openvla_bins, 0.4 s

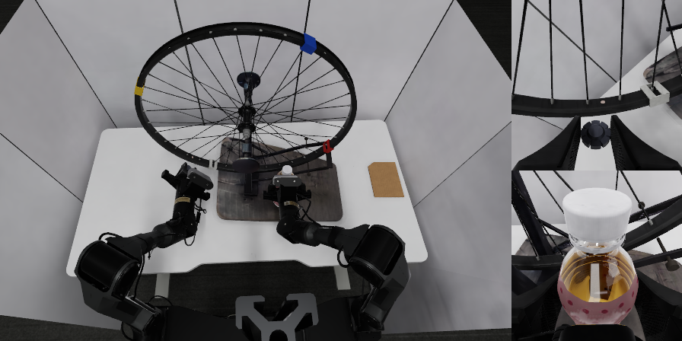R 95 32 992, -1 -57 82, 100 -2 -1, 64. L -210 -4 966, -7 -71 70, 70 47 54, 28. Camera 1035, 0 -50 -87

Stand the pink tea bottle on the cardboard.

133 128 111 128 127 128 60 128 128 128 128 128 128 0
